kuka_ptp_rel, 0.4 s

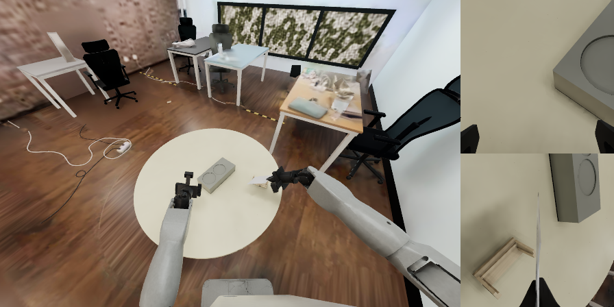R joints -19 -44 38 92 34 20 42, 589 -157 198, 36 61 -71, 60 43 67, 2. L joints -6 8 0 -95 0 39 0, 587 285 133, 76 8 -64, -2 -99 -14, 89. Torso joints -127. Base. Camera 159 63 893, 66 -1 -75, -1 -100 1

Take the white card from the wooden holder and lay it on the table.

R: PTP_REL {A1 3.15, A2 -0.99, A3 1.20, A4 -4.68, A5 12.59, A6 14.02, A7 -21.24}
R: GRIP(0.0)
